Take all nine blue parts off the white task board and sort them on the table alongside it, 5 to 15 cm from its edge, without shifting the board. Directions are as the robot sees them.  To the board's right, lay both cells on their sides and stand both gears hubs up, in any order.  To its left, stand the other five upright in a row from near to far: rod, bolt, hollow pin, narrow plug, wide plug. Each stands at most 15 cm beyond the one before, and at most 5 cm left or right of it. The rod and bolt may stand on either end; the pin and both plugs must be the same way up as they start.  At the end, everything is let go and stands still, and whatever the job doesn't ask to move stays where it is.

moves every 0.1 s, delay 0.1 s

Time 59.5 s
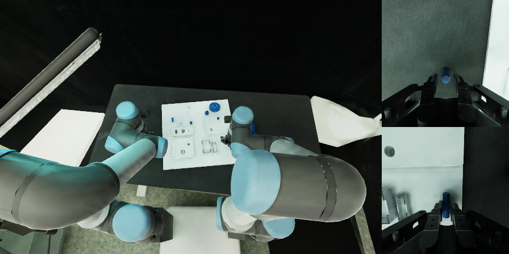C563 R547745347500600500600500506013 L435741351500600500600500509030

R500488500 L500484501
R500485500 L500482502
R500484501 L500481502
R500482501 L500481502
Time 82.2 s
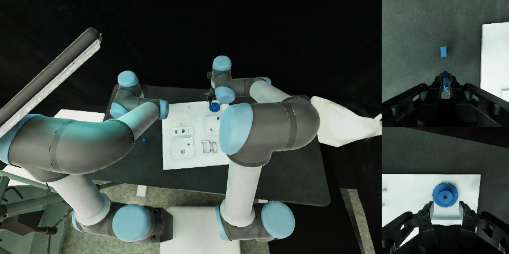C563 R529736405500600500600500509046 L432737385500600500600500501008

R499503498
R499502499
hold
hold
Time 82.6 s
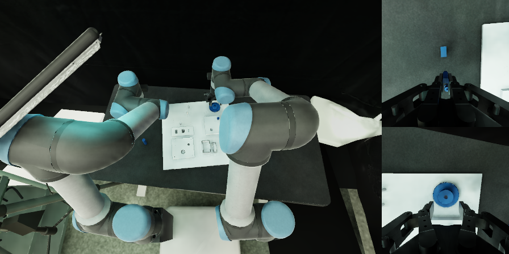C563 R529737404500600500600500509046 L432737385500600500600500501008

hold
hold
R499504503 L500506500
R499508507 L500512500
R499513508 L500516500
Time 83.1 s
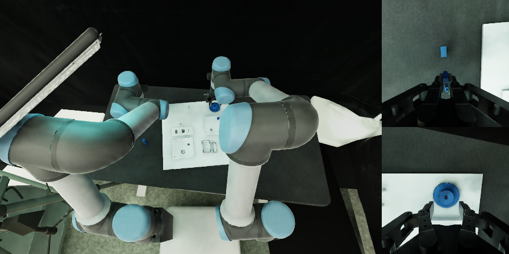C563 R529738405500600499600500509046 L432738385500600500600500501008

R500514506 L500516501
R500513503 L500514501
R500511502 L500512501
R500508500 L500507500
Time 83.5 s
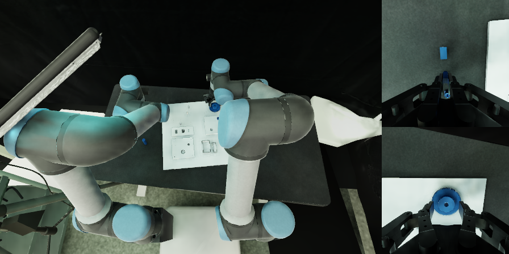C563 R529742406500600499600500509046 L432744385500600500600500501008

R500506500 L500505501
R500503500
R500501500
R500499500500500500460 L500499501501500500518
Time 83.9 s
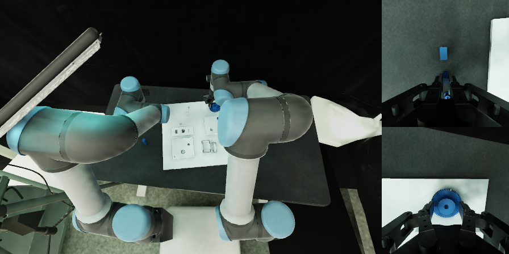C563 R529744406500600499600500509046 L432746385500600499600500501008

R500498500501500500460 L500498501501500500518
R500497500501500500460 L500498501500500500518
R500496500500500500468 L501498501500500500509
R500494500500500500469 L501496501
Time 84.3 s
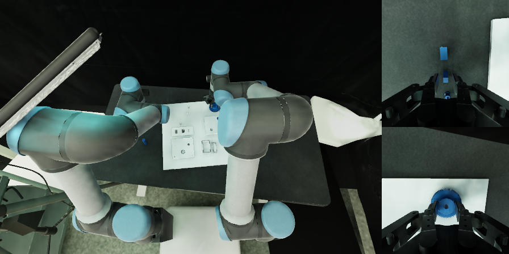C563 R529744406500600500600500509031 L432745385500600500600500501026

R500491501500500500469 L501494500
R500488501501500500469 L500488500
R500485501 L500484501
R500482501 L501481501
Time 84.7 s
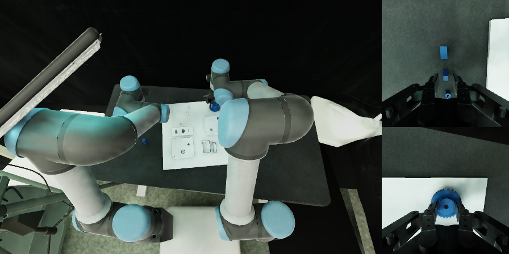C563 R529742406500600499600500509031 L432743385500600500600500501026

R500480501 L501482501
R500479502 L501481501
R500479502 L501481502
R500485502 L501486502
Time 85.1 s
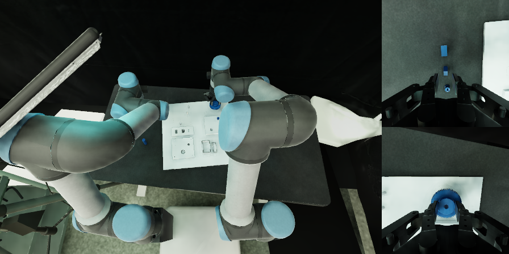C563 R528737406500600499600500509031 L432738385500600499600500501026

R500491501 L501493502
R500495501 L501497502
R500495501 L501497502
R500495501 L501497502
R500496501 L501498502
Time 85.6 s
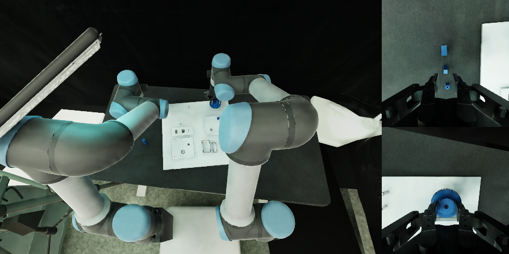C563 R528734406500600499600500509031 L432735385500600500600500501026

R500497501 L501498501
R500498501
hold
hold
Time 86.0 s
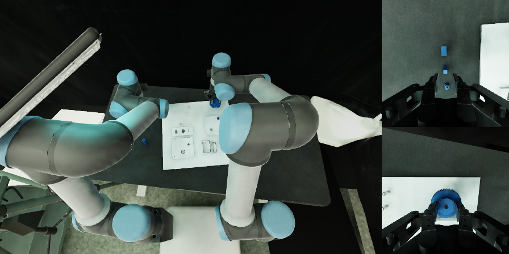C563 R528734406500600500600500509031 L432735385500600500600500501026

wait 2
R515501501
R550503502
R592505499
R617507493
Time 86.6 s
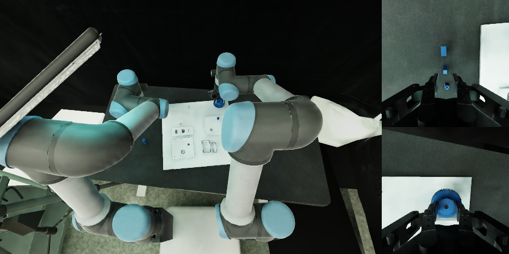C563 R538734407500600500600500509031 L432735385500600500600500501026

R613507486
R581506486
R539503491
R511501497
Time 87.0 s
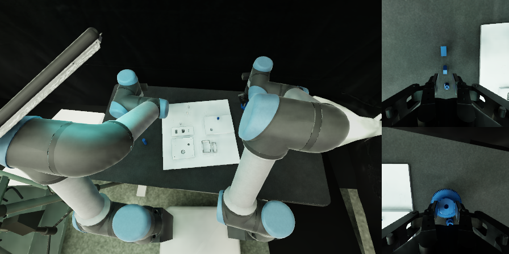C563 R573736402500600500600500509031 L432735385500600500600500501026

hold
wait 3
L507500503
L526500510500499500500
L555500518
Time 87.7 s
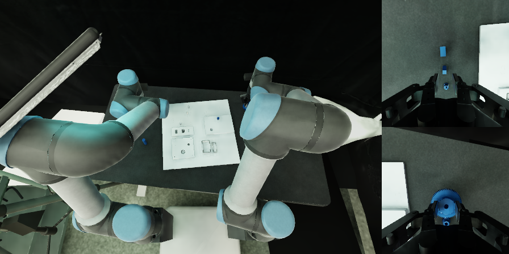C563 R574736402500600500600500509031 L434735386500600500600500501026

L585501523500498500500
L609502521500497500500
L627502514499496500500
L636503503499497500500
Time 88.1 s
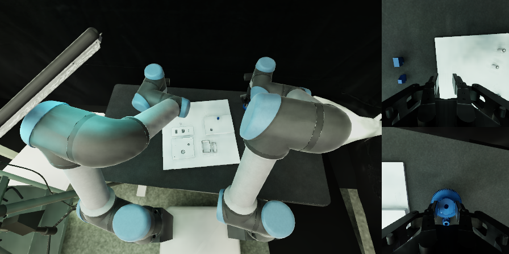C563 R574736402500600500600500509031 L465734393500600500600500504026

L637504492499497500500
L629505481
L613504475500497500500
L587504474
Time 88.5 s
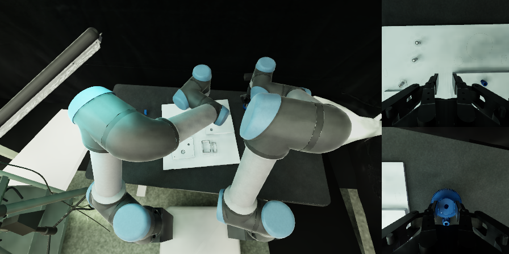C563 R574736402500600500600500509031 L508735391500600500600500507026

L555504481
L523504491
L505503498
L499503500
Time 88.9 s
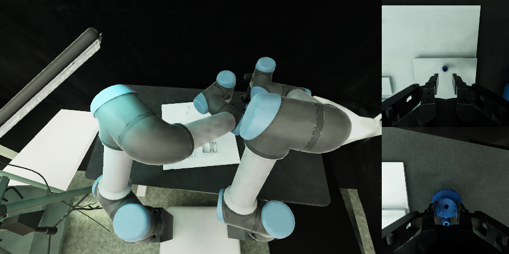C563 R574736402500600500600500509031 L532735383501600500600499509026

L499503500
L499503500
L499502500
hold
hold
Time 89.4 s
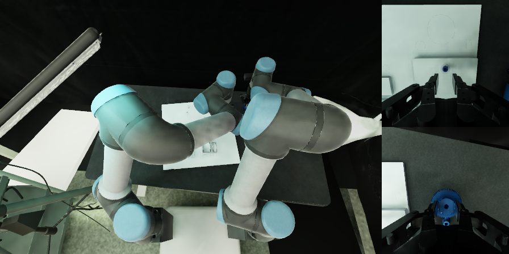C563 R574736402500600500600500509031 L532735383500600500600500509026

hold
R500506500 L499505504
R500512500 L499509507
R500517500 L499514508
R500518500 L500515505
R500516499 L500514503
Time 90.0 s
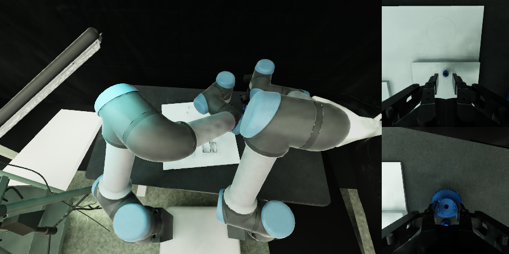C563 R574739402500600500600500509031 L531739385500600500600500509026

R500515499 L500512501
R500511499 L499508500
R499509499 L499506499
R499505499 L499503499
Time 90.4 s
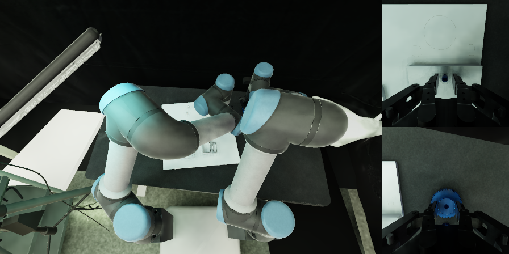C563 R575743402500600501600500509031 L532742386500600500600500509026

R499504499 L499502499
R500503499499500501516 L499501499500500501473
R499503499499500501516 L499500499500500501473
R499503500499500500516 L499499499500500500474
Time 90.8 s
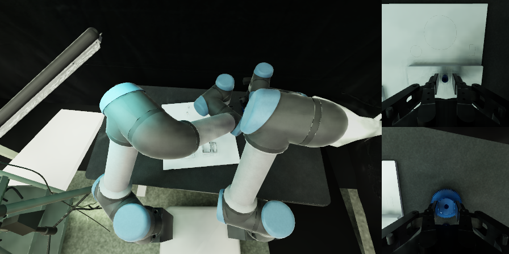C563 R574744402500600500600500509033 L532743386500600500600500509019

R499502500500500500511 L500497500500500500488
R500498500 L500495500500500500489
R500495500 L500493500500500500489
R500488501 L500489500
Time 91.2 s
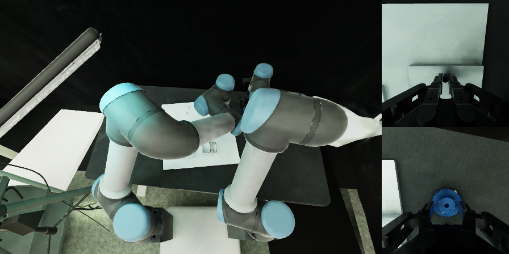C563 R574744402500600500600500509046 L531742385500600500600500509011

R500484501 L500486500
R500480501 L500482500
R501480501 L501481501
R501479501 L501479501
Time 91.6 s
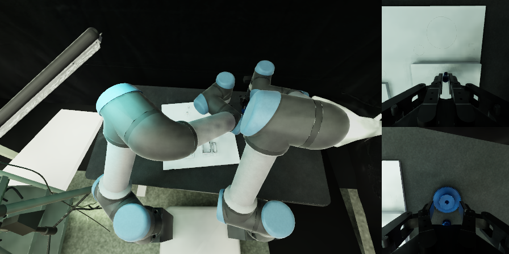C563 R574740402499600499600501509046 L531739385500600500600500509011

R500479501 L501479501
R500485501 L501484501
R500491502 L502490502
R500496501 L502495502
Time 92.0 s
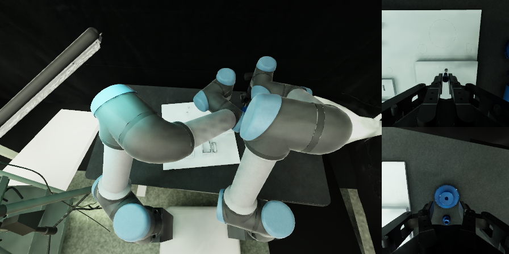C563 R574735402499600499600501509046 L531734385499600500600501509011

R500496501 L502495502
R500497501 L501496501
R500497501 L501496501
R500498501 L501497501
